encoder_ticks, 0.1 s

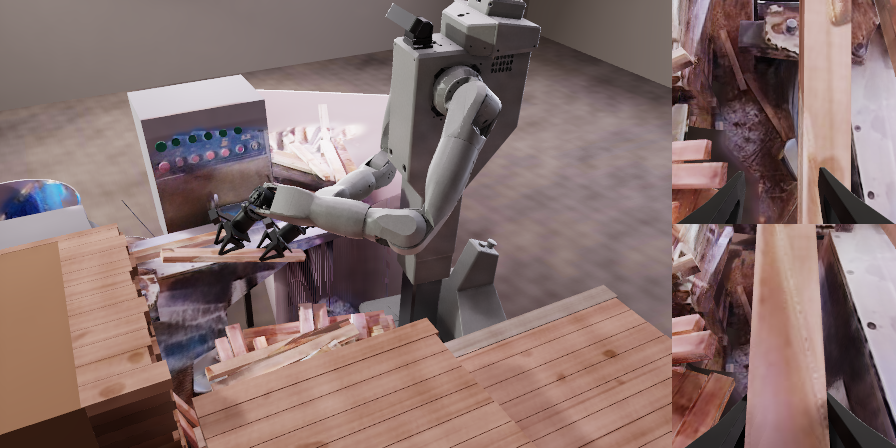R joints -12 -1 38 86 -24 -31 -39, 636 83 60, 85 6 -52, 9 -99 4, 42. L joints 44 33 -53 -84 93 31 -50, 767 144 160, 69 -6 -72, 7 -99 15, 44. Torso joints -237. Base. Head 3 58. Camera 862 1637 1240, -24 -79 -56, -96 30 0
1916,2041,2480,3022,1770,1692,1607,42,2553,2426,1442,1096,3104,2396,1481,44,-237,0,0,2048,2079,2704

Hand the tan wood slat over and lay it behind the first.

1952,2014,2437,3119,1721,1601,1608,0,2503,2484,1476,1071,3115,2400,1512,45,-237,0,0,2048,2077,2704
